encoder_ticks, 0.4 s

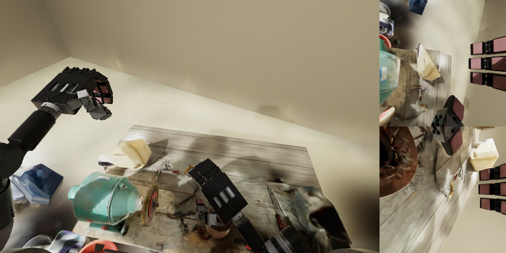R joints 95 -91 -111 -73 -27 -39 18, 443 -41 132, 13 96 -26, 99 -11 7, 85, tips -30 89 164, -1 178 201, -5 202 176, -3 222 148. L joints 43 68 100 120 -15 -67 162, 602 298 440, 43 -84 -33, -82 -51 25, 65, tips -26 -97 159, -18 -165 176, -26 -185 150, -25 -204 122. Torso joints 125. Base. Camera 109 1 844, 71 0 -71, 0 -100 0
3127,1018,790,1223,1740,1607,2255,85,-30,89,164,-1,178,201,-5,202,176,-3,222,148,2533,2823,3187,3413,1880,1289,3889,65,-26,-97,159,-18,-165,176,-26,-185,150,-25,-204,122,125,0,0,2048

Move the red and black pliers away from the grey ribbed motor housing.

2944,1029,913,1124,1822,1549,2081,85,-30,89,164,-1,178,201,-4,202,176,-3,222,148,2533,2823,3187,3413,1880,1289,3889,64,-26,-97,159,-18,-165,176,-26,-185,150,-25,-204,122,125,0,0,2048
